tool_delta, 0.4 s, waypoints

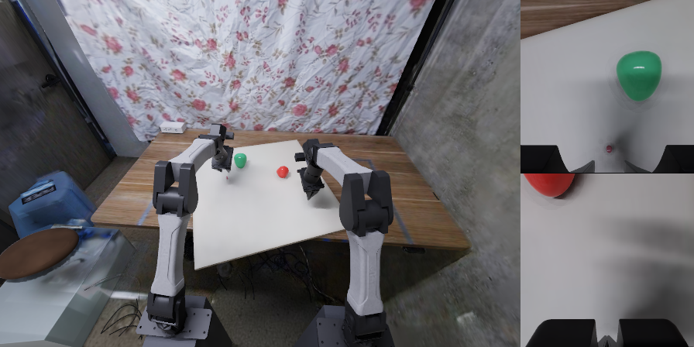R 197 647 541, -3 97 26, 99 -1 13, 0. L -161 633 688, 7 82 57, 99 0 -13, 32. Camera 712, 0 69 73, 100 0 0

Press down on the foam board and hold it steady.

R492496513501495499500 L489504509499496502501
